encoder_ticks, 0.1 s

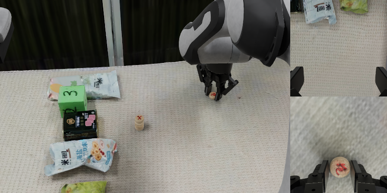R joints -3 38 1 -106 -1 144 0, 637 -263 20, -1 0 -100, -71 -70 0, 27. L joints 1 -40 0 -152 -1 114 45, 340 250 312, 2 -1 -100, -100 -2 -2, 85. Camera -131 -27 800, 70 -3 -72, -4 -100 0
2019,2479,2061,838,2035,3686,2044,27,2056,1594,2046,314,2037,3342,2557,85

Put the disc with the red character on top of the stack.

2020,2469,2061,834,2035,3680,2046,0,2056,1594,2046,314,2037,3342,2557,85
